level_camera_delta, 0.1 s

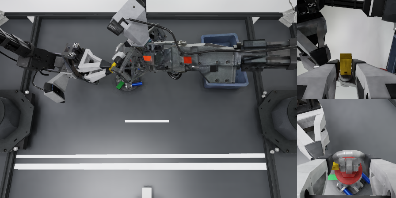R -77 489 282, -62 65 44, 58 0 81, 39. L -115 530 251, 95 -24 -22, 22 97 -14, 15. Camera 704, -1 96 29, 100 1 0

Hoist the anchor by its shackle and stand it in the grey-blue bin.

R500500500500500500461 L503499505500500500495
